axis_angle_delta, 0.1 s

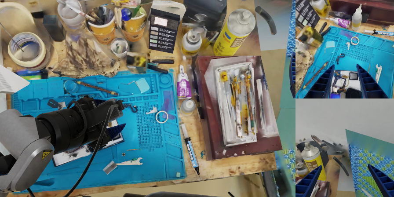R 439 -325 247, 94 25 -24, 26 -97 3, 102. L 279 119 112, 33 -55 -77, -86 -50 -1, 49. Camera 159 28 1027, 19 2 -98, 9 -100 0

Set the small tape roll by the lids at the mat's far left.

left position: 0.7 -5.9 -3.8; rotation: 0.33 0.23 -0.91 7.0
